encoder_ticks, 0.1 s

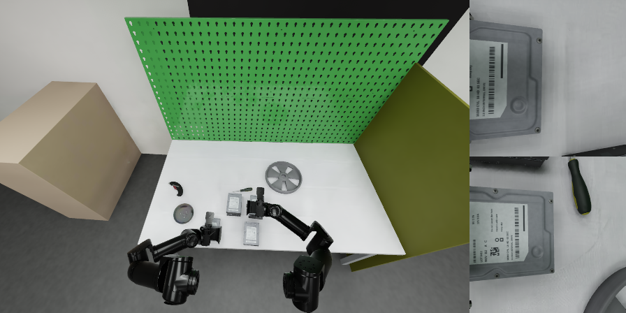R joints -39 -35 62 -100 -112 31 -75, 467 -114 90, 41 -3 -91, -6 -100 0, 108. L joints -11 59 -57 -120 93 21 59, 329 192 7, 42 -2 -91, -4 -100 0, 99. Camera -51 15 1299, 62 3 -79, 4 -100 0
1602,1650,2750,907,777,2401,1196,108,1928,2716,1401,687,3108,2283,2724,99

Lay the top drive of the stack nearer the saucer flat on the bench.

1585,1676,2767,981,814,2416,1258,108,1929,2711,1398,696,3101,2282,2720,73
